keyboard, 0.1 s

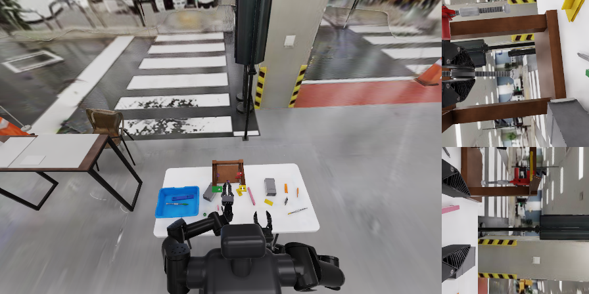R 234 1209 452, -1 -1 100, 100 -1 1, 65. L 8 1189 649, -1 15 99, -99 -10 0, 13. Camera 1376, -2 76 65, 100 3 0

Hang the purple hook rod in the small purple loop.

L> a6 r4 w8 l1 x13
